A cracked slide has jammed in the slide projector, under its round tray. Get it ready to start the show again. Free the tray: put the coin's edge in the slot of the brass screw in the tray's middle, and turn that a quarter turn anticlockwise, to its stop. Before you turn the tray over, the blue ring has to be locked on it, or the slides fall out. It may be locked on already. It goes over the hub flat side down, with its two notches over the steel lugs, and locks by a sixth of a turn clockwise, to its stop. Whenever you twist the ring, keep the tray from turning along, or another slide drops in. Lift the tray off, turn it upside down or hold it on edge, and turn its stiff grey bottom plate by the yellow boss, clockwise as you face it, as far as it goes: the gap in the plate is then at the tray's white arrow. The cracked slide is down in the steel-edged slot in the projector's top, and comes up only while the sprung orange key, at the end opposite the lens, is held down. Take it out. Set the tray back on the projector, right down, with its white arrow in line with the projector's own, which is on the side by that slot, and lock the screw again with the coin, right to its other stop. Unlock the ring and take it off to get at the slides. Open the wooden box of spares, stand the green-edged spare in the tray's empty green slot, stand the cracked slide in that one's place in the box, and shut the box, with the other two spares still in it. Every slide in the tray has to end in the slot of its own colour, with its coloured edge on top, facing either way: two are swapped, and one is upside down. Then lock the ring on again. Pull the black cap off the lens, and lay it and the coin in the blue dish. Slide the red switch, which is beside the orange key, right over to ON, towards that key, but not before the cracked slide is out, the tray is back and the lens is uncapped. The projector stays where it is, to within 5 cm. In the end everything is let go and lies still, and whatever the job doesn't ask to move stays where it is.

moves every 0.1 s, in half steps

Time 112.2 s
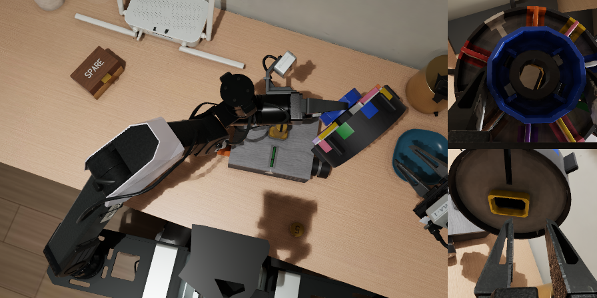C577 R571664287436517574551438559028 L552672309598481497481404481079

L510478492483496479490
L512484489484498481490
L512484491481498480490
L509482492488498482490
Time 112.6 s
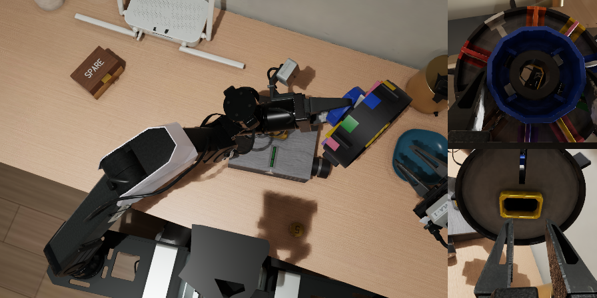C577 R571664287436517574551438559028 L554672309596471503472404494079

L504484491497500488490
L499478494502500491490
L493472497504500491490
L493468497504500491490
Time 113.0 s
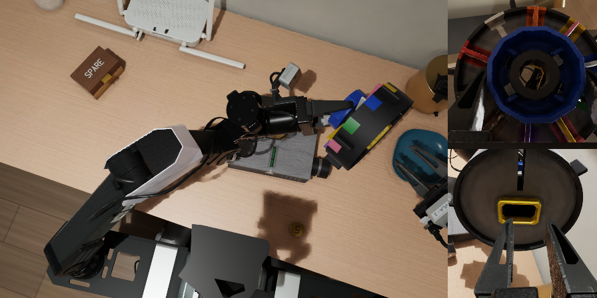C577 R571664287436517574551438559028 L555673308595470504470405496079

L493468497505500493490
L493474497503500495490
L495482497
L497490497
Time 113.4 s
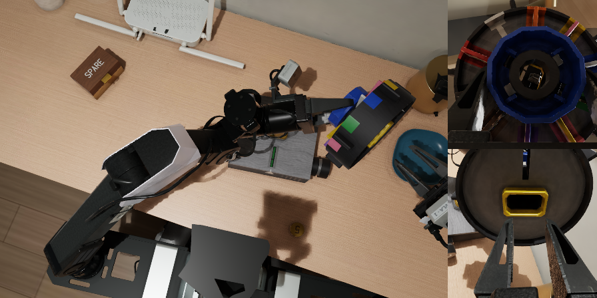C577 R571664287436517574551438559028 L555670308595468503468405495079

hold
hold
hold
hold
R500500500500500500540
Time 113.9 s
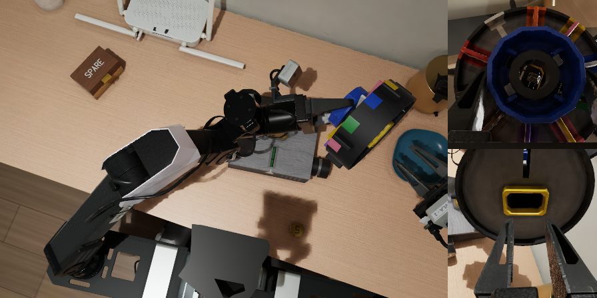C577 R571664287436517574551438559035 L554669308595468503468405494079

R500500500500500500540
R500500500500500500532
R500500500500500500513
R500500500500500500505
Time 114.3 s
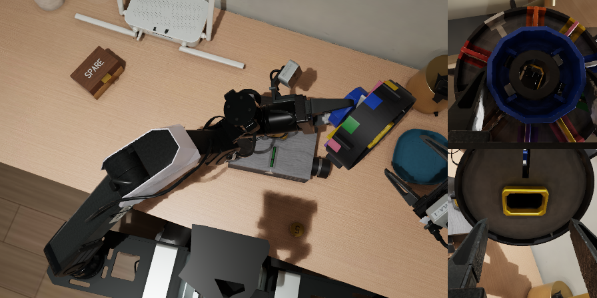C577 R571664287436517574551438559073 L554669308595468503468405495079

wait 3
R498502500
R497502503
R487506515498498500500
R479512527498498502500
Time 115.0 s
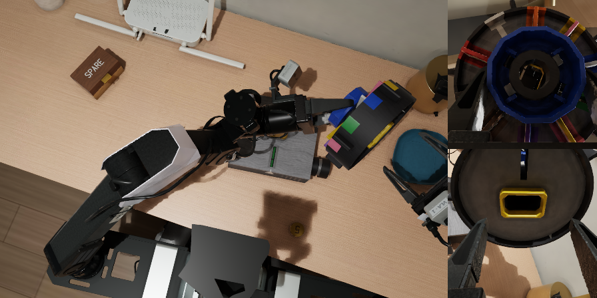C577 R570664289436517575551437559074 L554670308595468503468405495079

R476516530
R476516524498496502500
R480512519
R485508516
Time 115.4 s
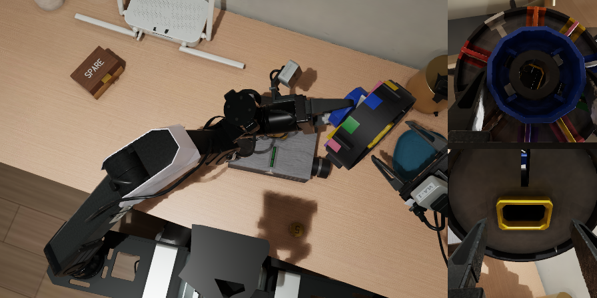C577 R566666294435517574551438560074 L554670308595468503468405495079

R490506510
R490504508
R490506510500498502500
R488506511
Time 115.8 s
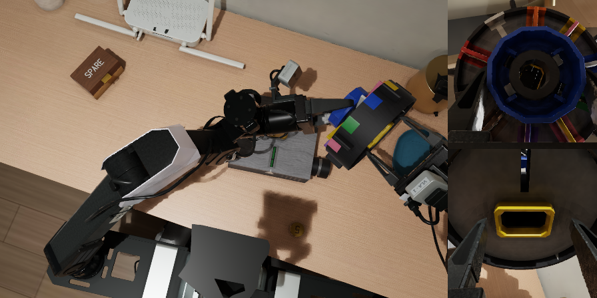C577 R565666296434516573551438560074 L554670308595468503468405495079

R488508511
R490506508
R493502504
R496502501
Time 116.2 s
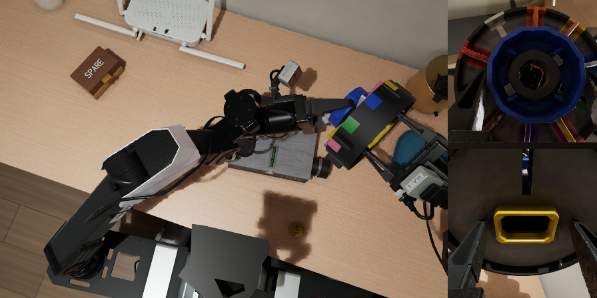C577 R563667297434516573551439560074 L554670308595468503468405495079

hold
hold
R498502500498500500460
R500502500498500500460
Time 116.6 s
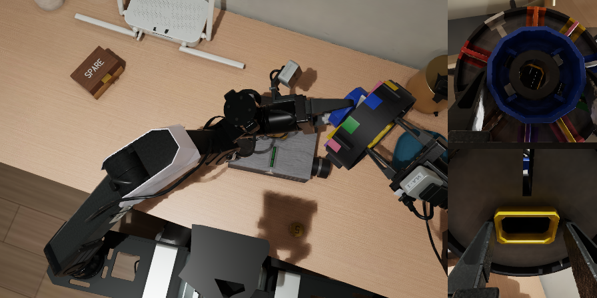C577 R563667297433516573551439560057 L554670308595468503468405495079

R500500500500500500460
R500500500500500500460
R500500500500500500460
R500498500500500500460
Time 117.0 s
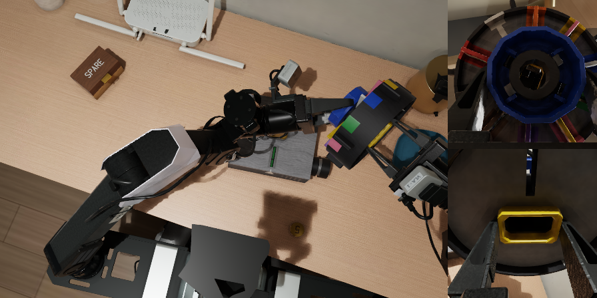C577 R563667297433516573551439561053 L554669308595468504468405495079

hold
R500500500
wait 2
R500500500473506528490
R500500500449512556490
R500500500442514564490
R500502500440514564490
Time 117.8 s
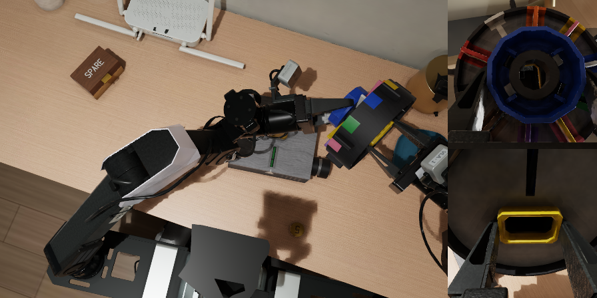C577 R563667297433516573572489569053 L554670308595468504468405494079

R500502500440514564490
R500500500440514564490
R500500500442514564490
R500500500443514566490
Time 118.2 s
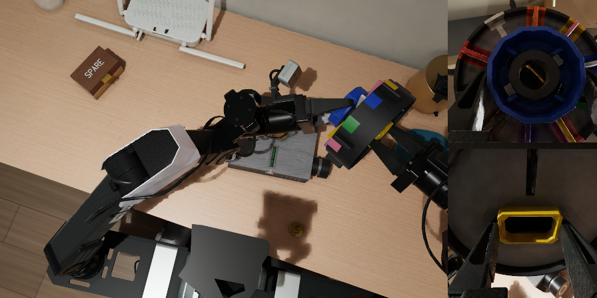C577 R563667297433517573570546554053 L554670308595468504468405494079

R498500500441514566490
R498498500442514564490
R500498500442514564490
R500500500442514564490
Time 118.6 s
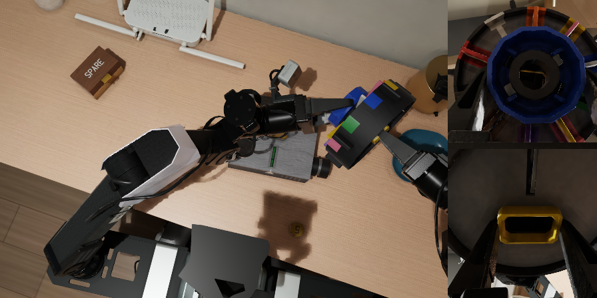C577 R563667297433516573533594510053 L554670308595468504468405494079

R500500500442514564490
R500500500442514564490
R500498500455510549490
R500498500471506535490
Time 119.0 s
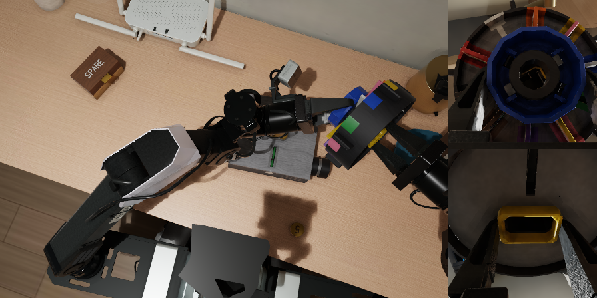C577 R563668297433516572495597474053 L554670308595468504468405494079

R500498500479506525490
R498500500483504518490
R498500498488502513490
R500498500493502508490
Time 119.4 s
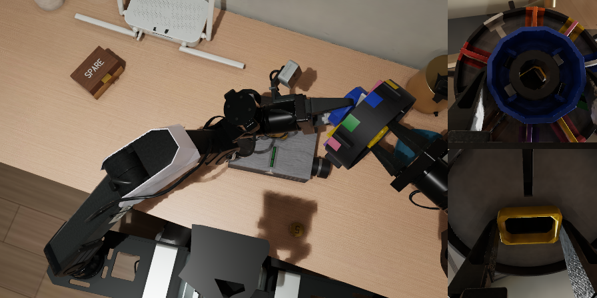C577 R563667297433515573484592465054 L554670308595468504468405496079

R500498500500500500490
R500498500507498492490
R500500500505498495490
hold
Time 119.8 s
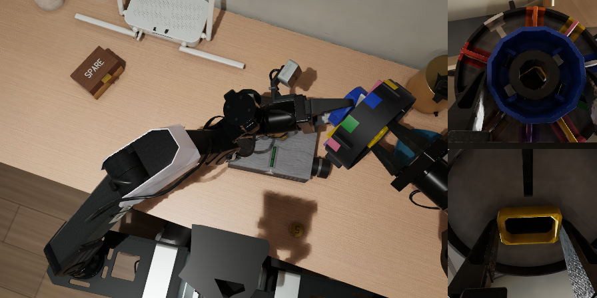C577 R563667297433515572486593467054 L554669308594467503468406493079

hold
hold
hold
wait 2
R500500500500500500521
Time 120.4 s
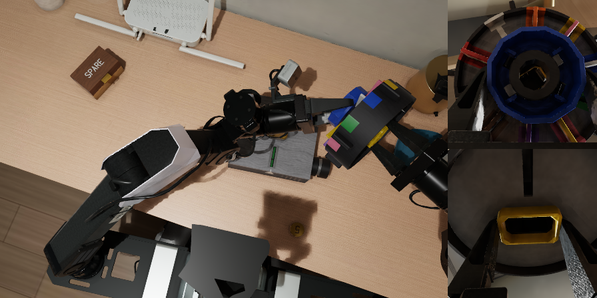C577 R563667297433515572486593467054 L554669308595468504468406494079

R500500500500500500521
R500500500500500500518
hold
hold
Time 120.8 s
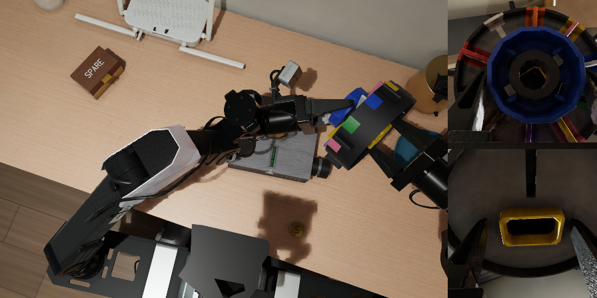C577 R563667297433515572486593467074 L555670308595468503468405495079

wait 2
R503498495
R507498492
R518496480 L491496504502500500490
R526492468 L483494508504500501490
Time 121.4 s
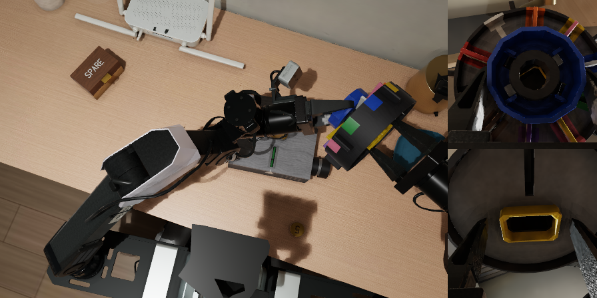C577 R565667295432515572486593467074 L554670307595468502468405495079

R518494468505500493500 L458484513512502508490
R505502474510498488500 L435476520519500510490
R498504480506498490500 L438468524516498507490
R483512487508496490500 L435462522516498507490
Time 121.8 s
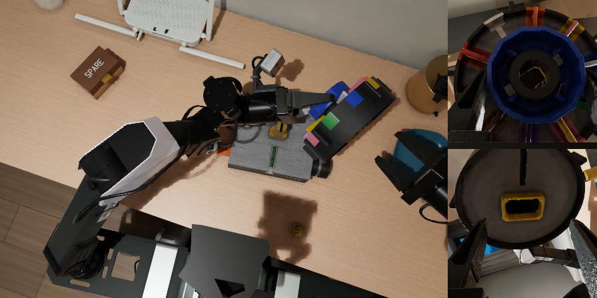C577 R566668291432517572493595471074 L545668311597475498475404486079

R470516494511494485500 L430470519519500510490
R460522494513490483500 L422472519521502512490
R470512494508492488500 L443474519516498507490
R470514494508494488500 L441474519516498507490
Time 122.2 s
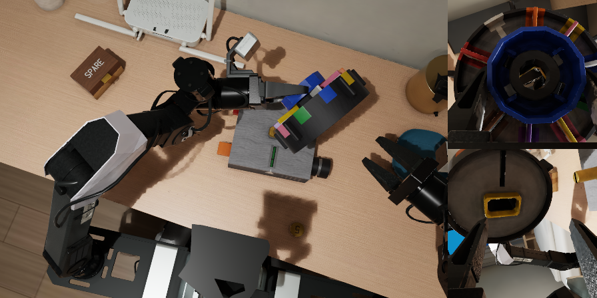C577 R561672291431519570503597477074 L534664314598481494480405476079

R463518498513492483500 L435484514519502512490
R454522496514490481500 L424486518520500516490
R452524496514490481500 L417482524524498515490
R450526495514488479500 L416484518526500515490
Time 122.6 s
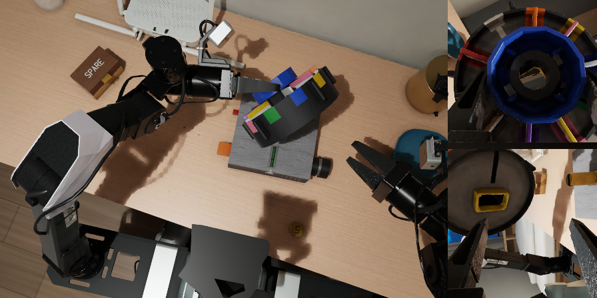C577 R553676291431522569520597489074 L520663316599494488490409460079

R454526496512488481500 L426486516521500512490
R453528498512488481500 L428492516521500514490
R449532499514488479500 L425500514526502517490
R454528498511490483500 L435500514517500515490
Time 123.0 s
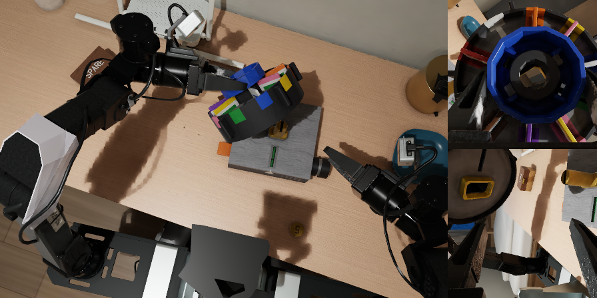C577 R545681291430525567533594499074 L508663318599505486496416446079

R452528496510490481500 L435504512519500514490
R448532497515488476500 L430514509526504517490
R456524495511490483500 L446514508514502515490
R454528498508490482500 L447518509514500515490
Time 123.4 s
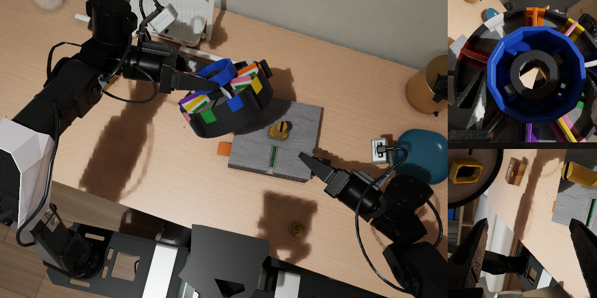C577 R536686291430530565547587511074 L495665320597518487505427431079

R447530499515488476500 L440532505524504517490
R456526497511490483500 L454528504511502514490
R456528495511490483500 L454534506509500514490
R449530499515488476500 L449546501522504518490
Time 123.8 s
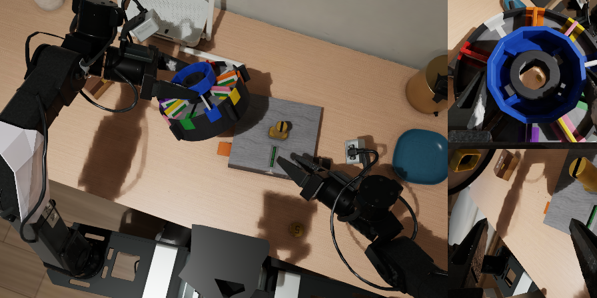C577 R527691291431533564559577523074 L485671320595531489509442419079

R456526497511490483500 L459538501509500514490
R456528497509490484500 L461542500509500514490
R451526498516490478500 L456554495520504518490
R456526497510490481500 L464548494511502514490
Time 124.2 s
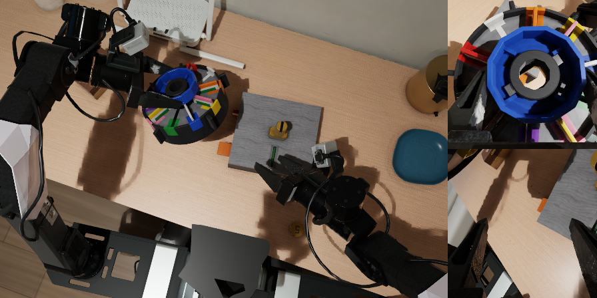C577 R520697291432537563567567532074 L478678321591542493513456411079

R456524497511490483500 L467550491511502512490
R453524502516492480500 L464558487517504515490
R454522498513490483500 L468552486513502514490
R456526497510490481500 L472554484513502514490
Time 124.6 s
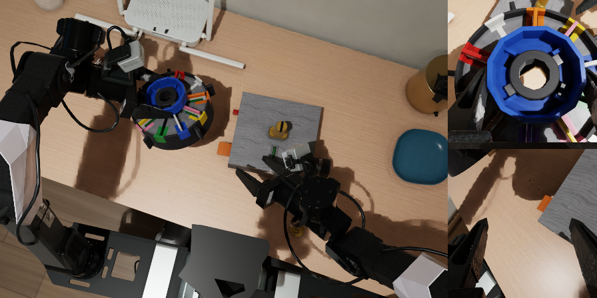C577 R511703291434542563574552543074 L471690320585552498516471406079

R455524500514492481500 L473562481519502514490
R455524500513490483500 L475562479515502513490
R454526498510490481500 L479562478515504511490
R455524500512492481500 L481568480517504513490
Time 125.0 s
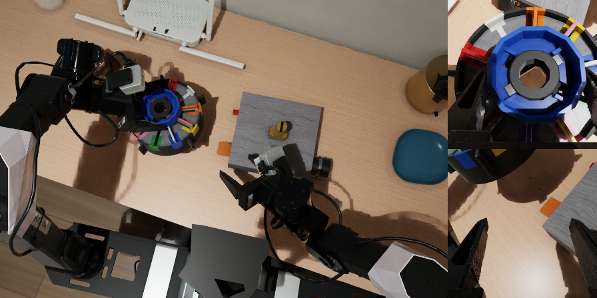C577 R504707291436544563577539550074 L468700318581559504516485402079

R454522498512490481500 L481570478513502512490
R449532499515490476500 L485570479508502509490
R441532501519488473500 L490574482508502509490
R456526497511490483500 L493552485
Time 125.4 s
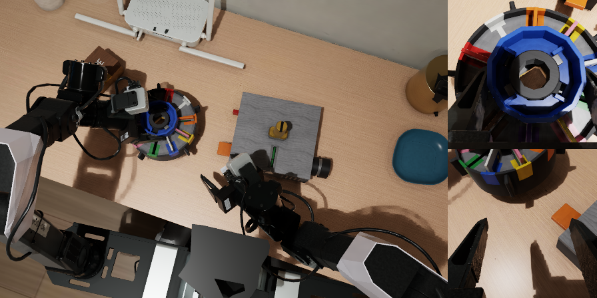C577 R493713291440548564578518560074 L464714316575565511516498401079

R457526499509492486500 L497542484
R456526503514492481500 L500536492
R461524500509494486500 L500532492494502499490
R469524500504496491500 L500526490494502499490
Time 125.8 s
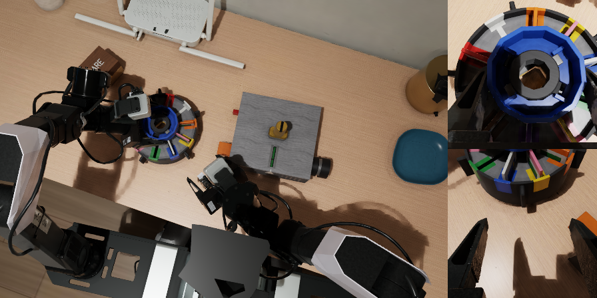C577 R486718291442550565576505564074 L464719316575565511516499401079

R484512503 L500518492
R492504502 L500512490
L500508490
L500506492
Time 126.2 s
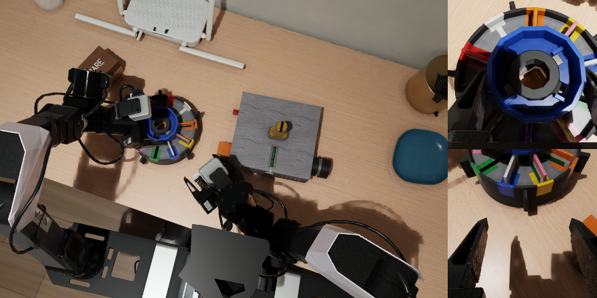C577 R485719292442550565576504565074 L464720315575565511516498401079

L500506492
L500506492
L500504492
L499502496
hold
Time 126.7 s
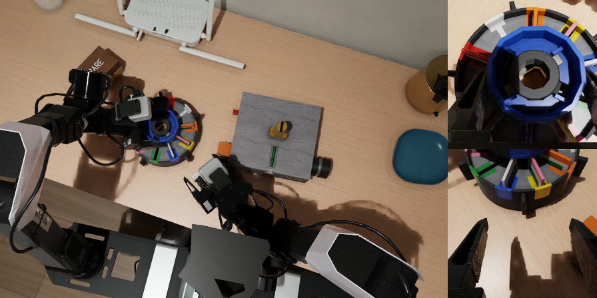C577 R485719292442550565576504565074 L464721315576565510515497401079

hold
hold
R496502501 L500490500
L500490500
L500492502
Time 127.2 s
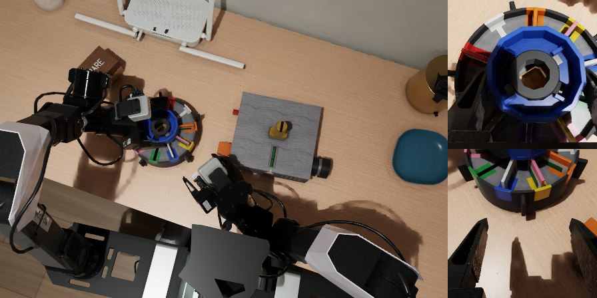C577 R484719292442549565576504565074 L464720314575565509515496401079

R500504500 L500494502
R500504500 L500494500
L500496500
hold
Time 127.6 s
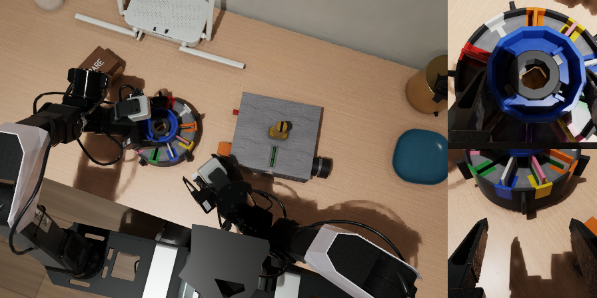C577 R484719292442550565576504565074 L464720314576565509515496401079

hold
hold
R498502500502498498500 L500488502
L500488502
L500492502
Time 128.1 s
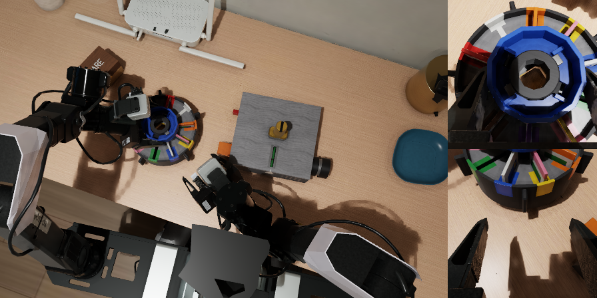C577 R484719292442550565576503565074 L464718315576565509515497401079

hold
hold
hold
R500502508500500498460 L501500506
R501502516497500497460 L503500514
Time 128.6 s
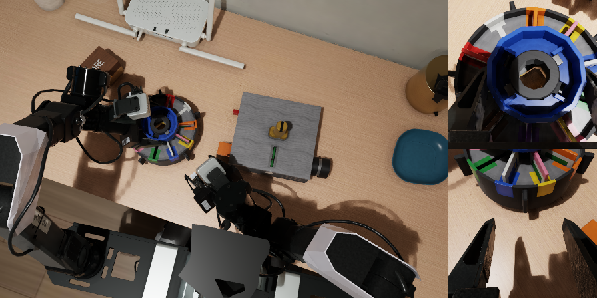C577 R484719292442550565575502566051 L464718315576565510515497401079

R501506533494498491468 L505502532
R503508551492498490487 L507504541
R502504538495500495500 L507504531
R501506533495500495500 L505508523496498501490
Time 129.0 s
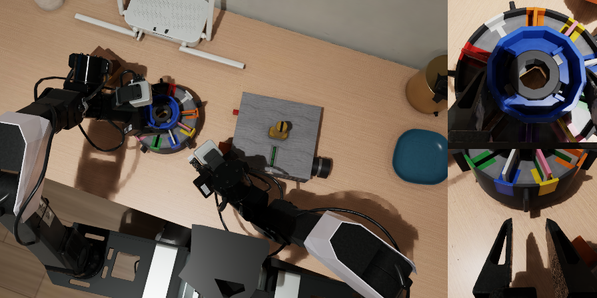C577 R484720299444556562575501566029 L465718322576565510515498401079

R499510531494498493500 L504510520
R497514533494500493500 L505510523
R501508524 L503510514
R499510515 L502512508
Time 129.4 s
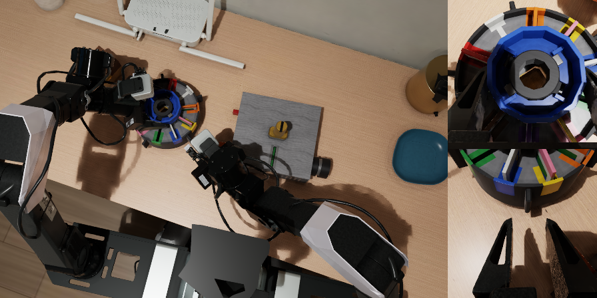C577 R483722304446560560574500567029 L466719325575565510516497401079

R498512511500498498500 L503512503
R498516511 L503512503
R498514511 L503512503
R500510508 L502510502
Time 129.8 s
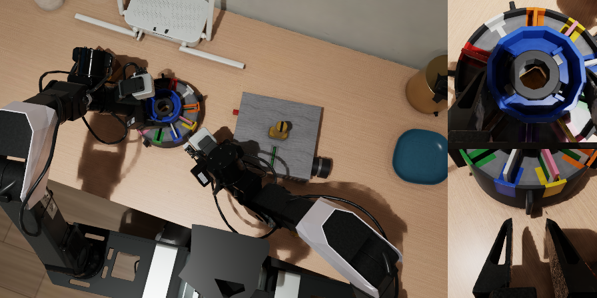C577 R483725305446561559574500567029 L466720326575565510516497401079

R501506506 L502514500
L502518500
L502516498
L502512498
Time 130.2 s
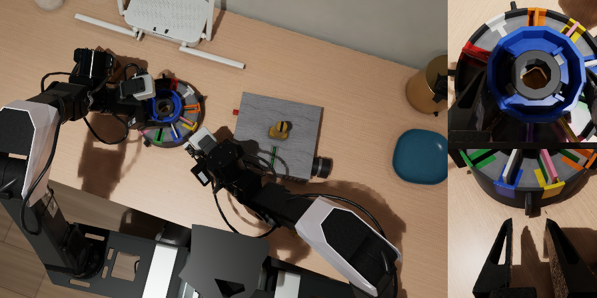C577 R483726306447561559574500567029 L466721326576564511516497401079

L499510496
L499510496
L499510496
L499510496
L500508498
L500506498
L500504498
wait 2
R497502503498500498500
R493506506
R490510508500502500500
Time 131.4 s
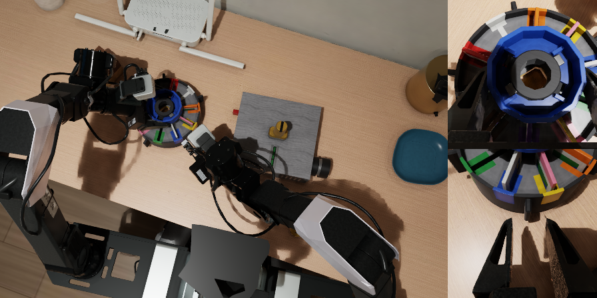C577 R482726307446560559574500567029 L466721326576564511516498401079

R490516510
R490516508498502498500
R493506506
R495504505
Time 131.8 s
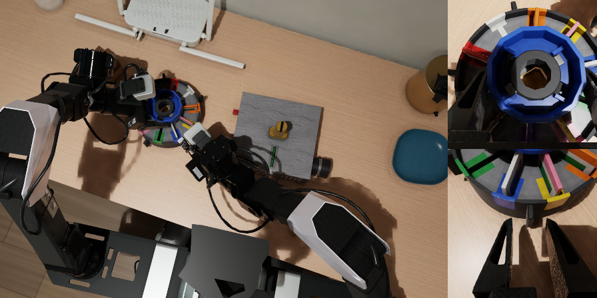C577 R480728309447561559574500567029 L466721326576564511516498401079

R493508506
R493512508
R493512508
R497508505
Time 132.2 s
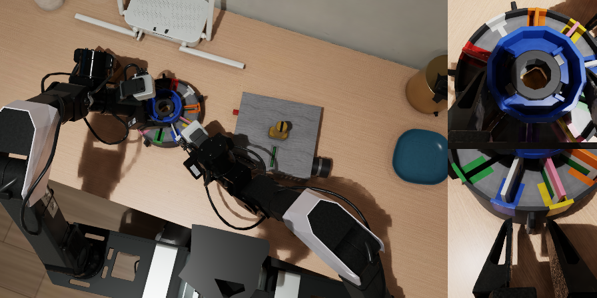C577 R478729310447561559574500567029 L466721326576564511516498401079

hold
hold
hold
hold
R502500500500502500472
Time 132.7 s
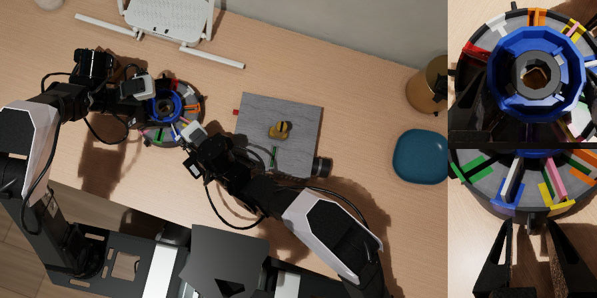C577 R478729310447561559574500567022 L466721326576564511516498401079

R502500500500502500472
R500500500500500500485
R498498498500500500495
R500498498500500500495
R500500498500500500495
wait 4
L500500500500492500490
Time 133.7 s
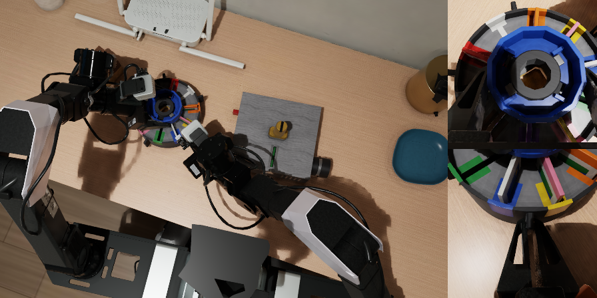C577 R478729310448561560575500566006 L466721326576564512517497402079

L500500502500484500490
L500500500500472502490
L498500500502462502490
L498500498502460502490
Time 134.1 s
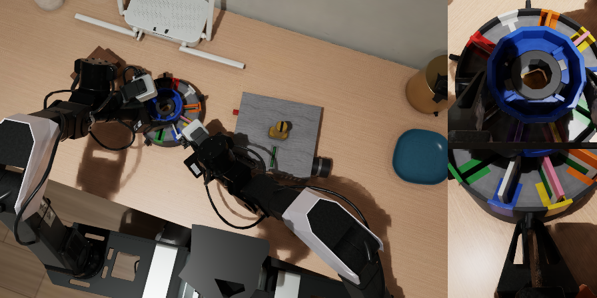C577 R479729311448561560575500566006 L466721327572564527538497407079

L497500497500460502490
L497500497500460500490
L497500497500462500490
L497500497500462500490
